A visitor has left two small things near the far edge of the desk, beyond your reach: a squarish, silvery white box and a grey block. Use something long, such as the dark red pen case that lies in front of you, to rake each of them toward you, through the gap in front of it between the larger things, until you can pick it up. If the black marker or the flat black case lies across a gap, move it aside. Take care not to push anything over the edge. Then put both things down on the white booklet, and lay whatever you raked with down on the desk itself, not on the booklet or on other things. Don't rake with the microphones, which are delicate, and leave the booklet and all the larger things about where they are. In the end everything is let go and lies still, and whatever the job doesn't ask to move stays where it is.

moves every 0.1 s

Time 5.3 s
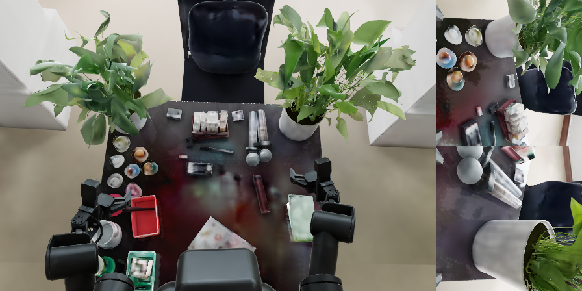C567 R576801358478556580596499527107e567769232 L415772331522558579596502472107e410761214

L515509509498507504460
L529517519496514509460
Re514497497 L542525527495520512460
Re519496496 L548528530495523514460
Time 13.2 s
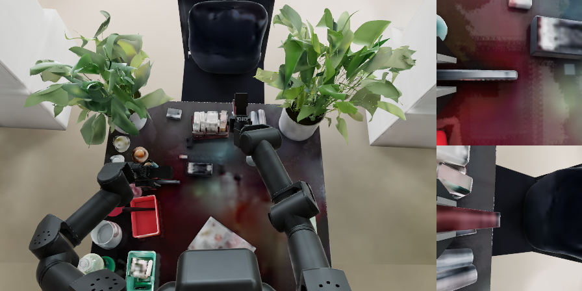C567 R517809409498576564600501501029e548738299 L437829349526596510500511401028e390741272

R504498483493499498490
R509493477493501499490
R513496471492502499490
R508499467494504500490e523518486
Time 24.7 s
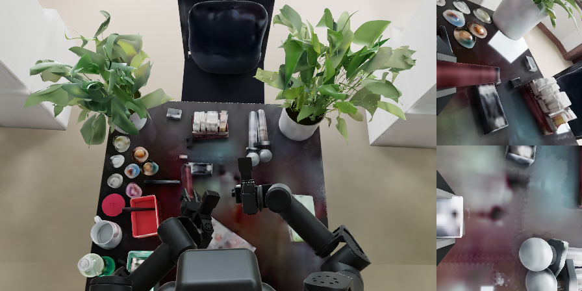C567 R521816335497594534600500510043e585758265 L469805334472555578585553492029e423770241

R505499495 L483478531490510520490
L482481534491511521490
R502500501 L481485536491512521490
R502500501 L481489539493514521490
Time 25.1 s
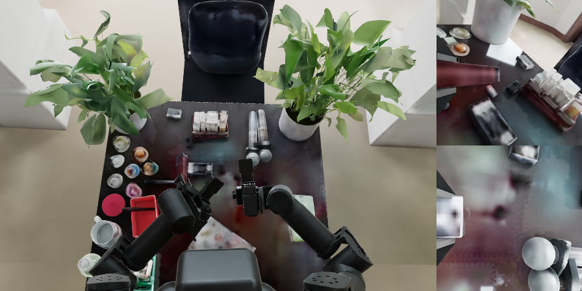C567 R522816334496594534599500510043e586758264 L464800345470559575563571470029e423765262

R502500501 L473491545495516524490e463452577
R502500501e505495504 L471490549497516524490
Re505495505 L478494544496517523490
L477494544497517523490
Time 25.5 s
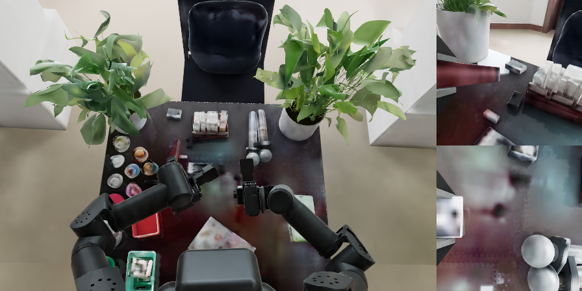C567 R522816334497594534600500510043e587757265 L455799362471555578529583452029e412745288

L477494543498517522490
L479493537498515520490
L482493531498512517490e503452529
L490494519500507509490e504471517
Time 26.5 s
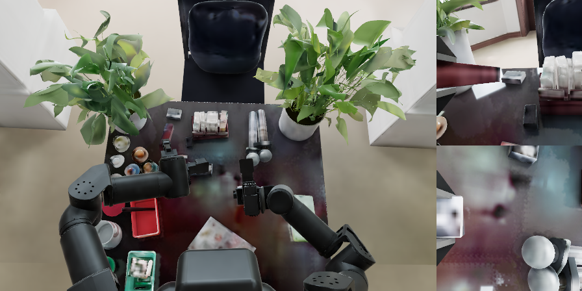C567 R522815333496594534599500511043e588757264 L448798377474551582497584446029e412724302

R493502464500490500490 L502505531499500500490
R490506447499486499490 L501505546499500501490
R489507439499484499490 L500505554498500501490
R488507436499483500490 L499505558498500501490
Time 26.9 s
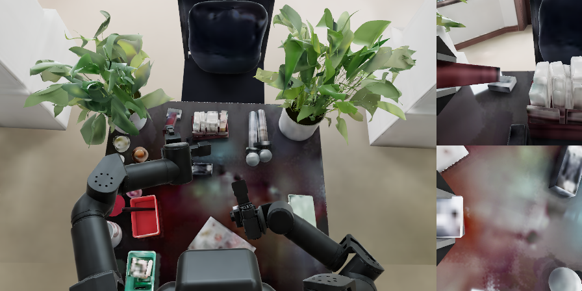C567 R518817313490594533595500531043e593756257 L450802396475555580498582443029e424721307

R488506435499483500490 L499505558497500501490
R488507437500484500490 L498508548497499502490
R488509437499484500490 L497509541497499502490
R491514449499488500490 L498518520
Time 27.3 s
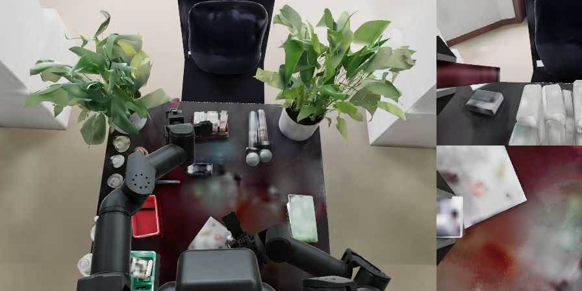C567 R512820290482594530586500551043e598756248 L451805414474559577497579439029e441724309

R494519462499492500490e500503479 L496520505e526528487
R497520476499496500490e498504483 L497516489498500501490e495512495
R497518484 L498509478497499499490
R497514491 L500497474495500499490
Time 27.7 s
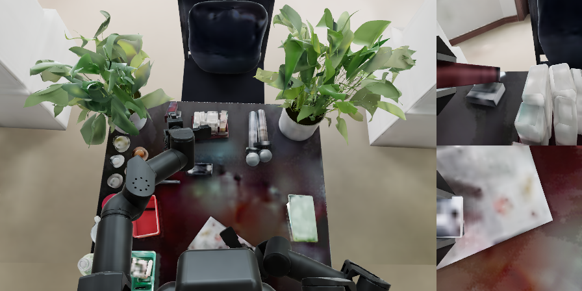C567 R512827281481594529583500556043e598756242 L449810410473560575496577436029e439727307

R496512492 L502494470492500499490
R496507496499500500522 L503493469492501500490
R496503497499500500522 L502493468493501500490
R494500499500500501519 L501497467496500500490e474497496
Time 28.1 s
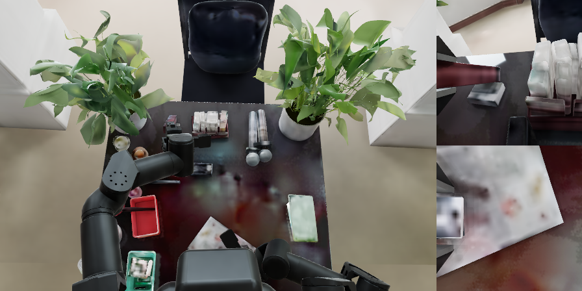C567 R512830280482594528583499556062e598756242 L449807397472567568496570429029e428721308

R494499500500500501505 L501498468e476505492
R494499500 L504503465
R494499500 L503503464
R497499501 L502503465499500499490
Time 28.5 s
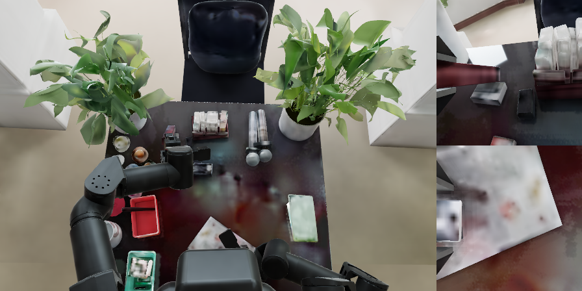C567 R511830279481594528583500556064e597757242 L448806383471567568496570429029e419723306

L502503466
L502503480
L502503493
hold
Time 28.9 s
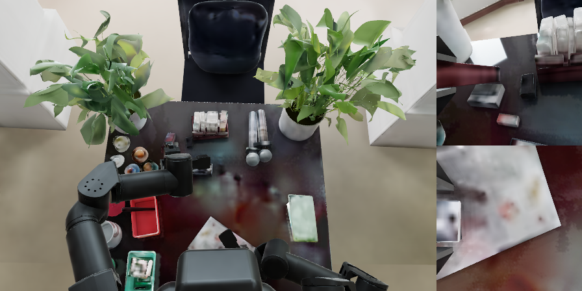C567 R511830280481594528583500556064e597757242 L449807377472568568496570429029e415725303

hold
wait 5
R501485501 L501486492505496496490
R501469501 L502472484511492492490
R514464517503502501500 L511479476510487486490
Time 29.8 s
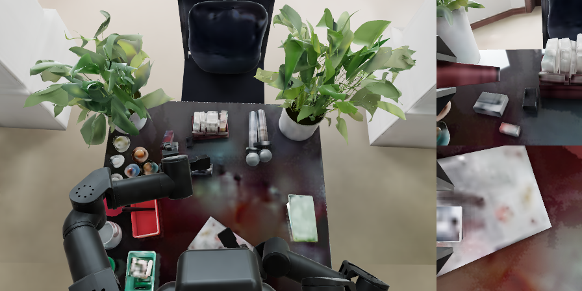C567 R511822280480594528583501555064e598755242 L449800373471563572507577436029e412730299

R528468529505503502500 L519492472507483482490
R540477539506505501500 L521496473506481481490
R542482541505505501500 L521498473505480480490
R543485542505505501500 L521502471504480480490
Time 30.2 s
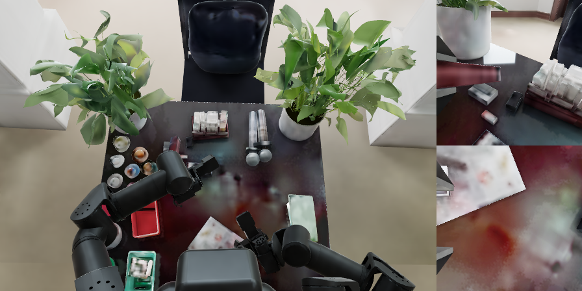C567 R524812295478591535587502550064e609746245 L457797362469563571542576451029e415745290

R542485542506505501500e525469500 L520504471504481480490
R536487533505504500500e519475498 L521504471503481480490e530548453
R530490525504504500500 L521502471504481481490e541549445
R518496512 L522503468503481480490
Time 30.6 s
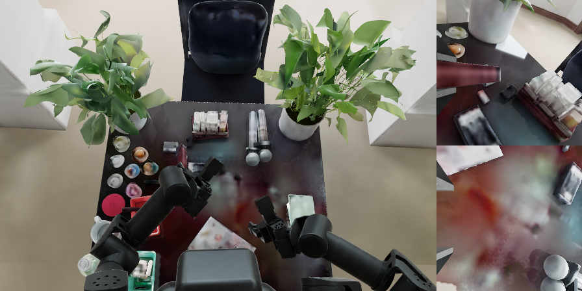C567 R535807307478588542589501545064e616737245 L466797351468566568572563472029e427763271

R510500503 L520502469503481480490
R505502499 L520503470505482480490
R505501499 L520507469508483481490
R505501499 L518513468512486483490
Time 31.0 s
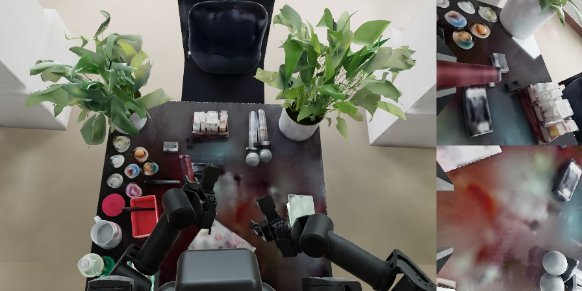C567 R536807308478588542589501545064e616736245 L473798340470567567591541500029e434770251

R505501499 L517519466514489484490
R503501499 L513527464517493486490
L510532465520496488490e480496444
L508538464520497490490e490494450
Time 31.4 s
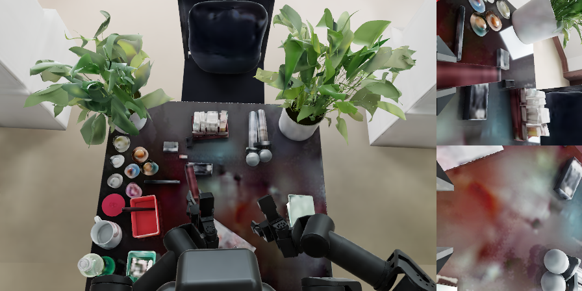C567 R537807307479588542589500545064e616736245 L477806330474551582596517520029e426770232

L508541464518497491490
L506540473514498494490
L505537482510499496490
L503528492506499498490
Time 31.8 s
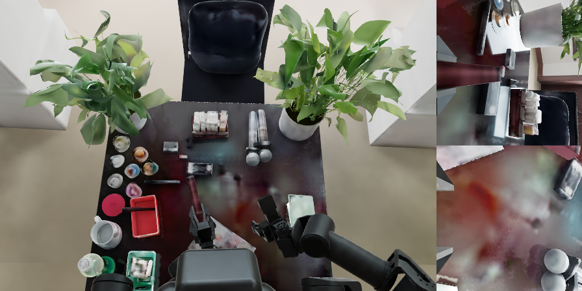C567 R537807307479588542589500545064e616736245 L478820321475535590597503526029e429770224

L502522495504500499490
L503516499504500499490
L503517500503500500490e508503514
L503510501502501500527e502503514
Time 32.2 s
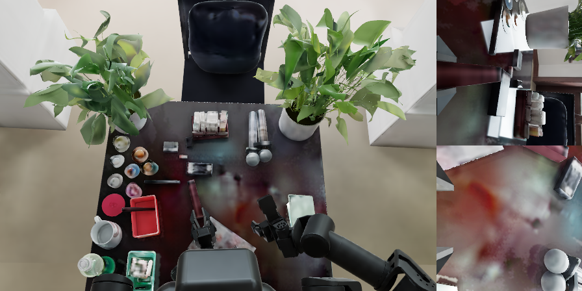C567 R537807307479588542589500545064e617736245 L479827320475531592597500526030e433771226

L502503502501501500527
L501500501500500500523
L501501501500500500507
L501500501
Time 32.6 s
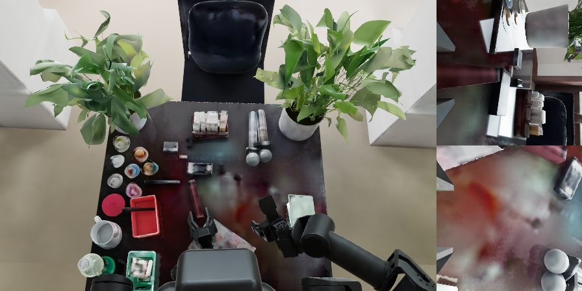C567 R537807307479588542589500545064e617736245 L479828320475531592597500526054e432771227

hold
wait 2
L500483501494500498500
L499465502488500497500
L490464524486502495526
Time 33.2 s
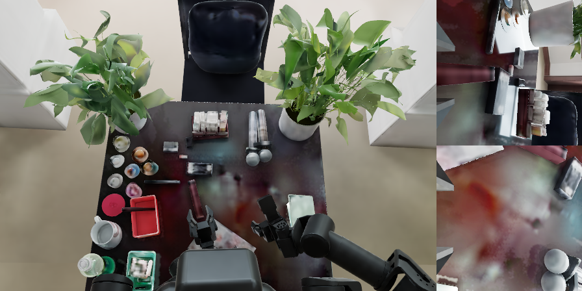C567 R537807307479588542589500545064e617736245 L479821321477544587597501525058e426770228

L481476543485505495526
L472481558487505497517
L472485562489505498500
L471488563489505498500
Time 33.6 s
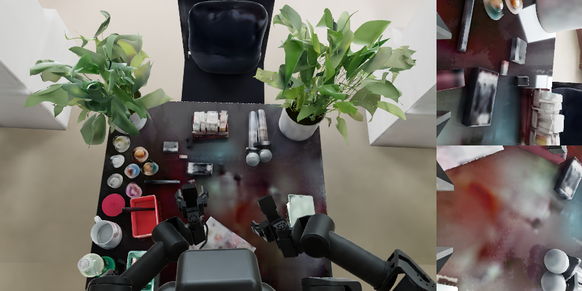C567 R537807307479588542589500545064e617736245 L471817342488564576599501515079e417768241

L470489562489504498500e497495546
L467493562489504499500e501492549
L467497561488505498500
L464503559489506499500
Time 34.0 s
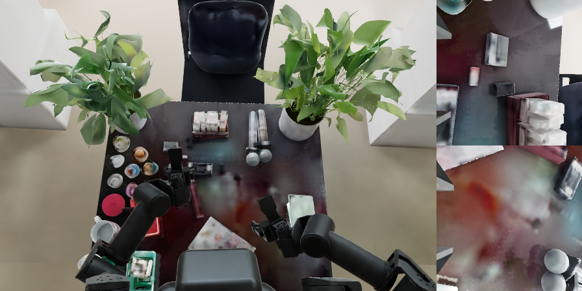C567 R537807307479588542589500545064e617736245 L460817365497577563600500505079e416764262

L463508557489506500500
L467511545491505501500
L474509536493504501500
L486506518496502501500
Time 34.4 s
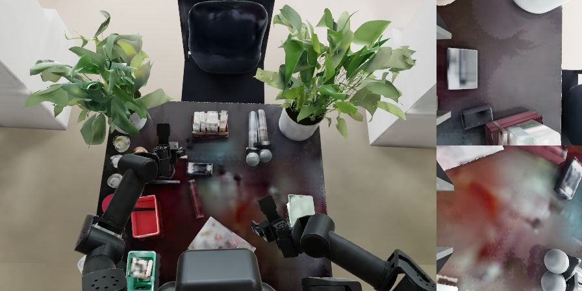C567 R537807307479588542589500545064e617736245 L449821381502585553600500497079e416755280

L494500507
hold
hold
hold
L499511506
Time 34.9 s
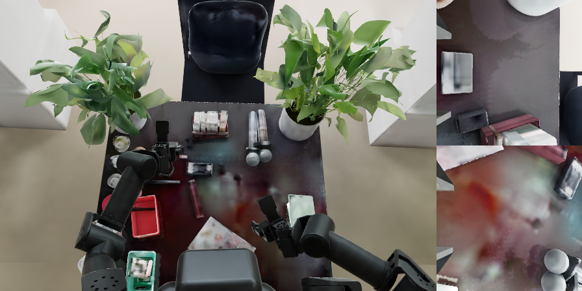C567 R537807307479588542589500545064e617736245 L449822383501585553600500497079e417753282

L500521513
L500521514
L499517512
L499509507500499500460
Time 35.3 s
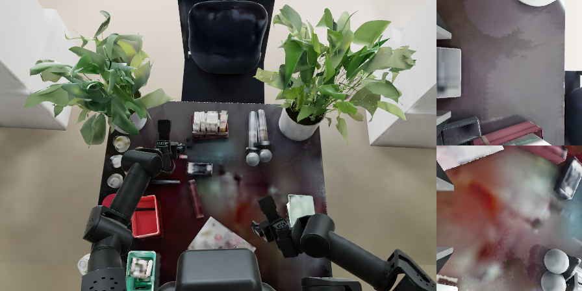C567 R537807307479588542589500545064e617736245 L449830387502585553600500498074e422752286

L499503502500499500460
L499500501500500500460
L499500500500500500460
L499500500500500501460
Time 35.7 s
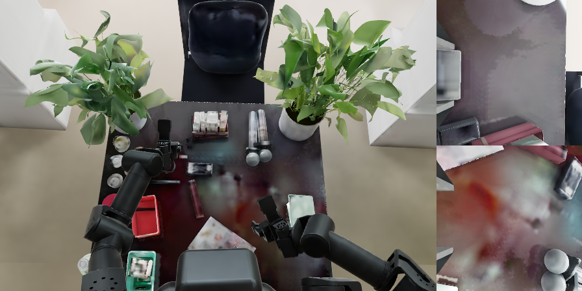C567 R537807307479588542589500545064e617736245 L449830388501585553600500498058e423752287

L499500500500500501460
hold
hold
L501485495
L503471490
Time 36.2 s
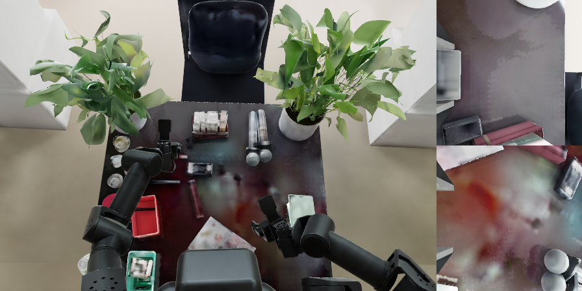C567 R537807307479588542589500545064e617736245 L449826386500585553600501498058e421752285

L510466479
L517470467501501499490
L519479467
L515485473500502499490
